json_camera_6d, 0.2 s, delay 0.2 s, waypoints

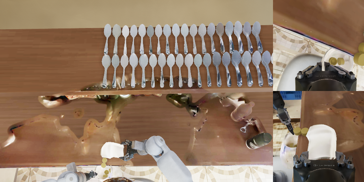R -101 360 1345, -67 26 69, 8 -90 42, 75. L -246 507 1364, 31 21 93, 86 -47 -18, 8. Camera 1380, 0 -43 -91
{"right": {"position": [-0.101, 0.360, 1.345], "rotation": [-0.735, -0.340, -0.586, 0.079, -0.902, 0.424], "gripper": 0.075}, "left": {"position": [-0.246, 0.507, 1.364], "rotation": [-0.401, -0.855, 0.329, 0.863, -0.473, -0.179], "gripper": 0.008}}

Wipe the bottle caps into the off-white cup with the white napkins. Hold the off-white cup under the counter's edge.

{"right": {"position": [-0.108, 0.398, 1.327], "rotation": [-0.733, -0.356, -0.580, 0.096, -0.898, 0.430], "gripper": 0.034}, "left": {"position": [-0.246, 0.506, 1.364], "rotation": [-0.408, -0.856, 0.319, 0.860, -0.477, -0.181], "gripper": 0.000}}
